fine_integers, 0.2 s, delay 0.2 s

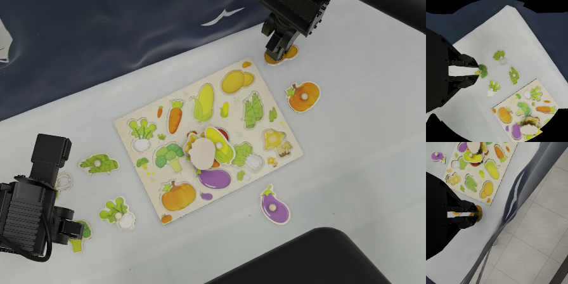R 482 -239 46, 0 0 -100, 50 -87 0, 12. L 301 241 74, 0 0 -100, -50 -86 0, 25. Camera 141 32 1088, 20 -8 -98, -36 -93 0
48153,-23860,4592,-30343,-8091,-8,1183,30097,24079,7408,30317,-8197,-65,2475

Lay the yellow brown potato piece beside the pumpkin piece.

48291,-24522,1676,-30361,-8116,82,0,30070,24070,7380,30313,-8165,-64,2574
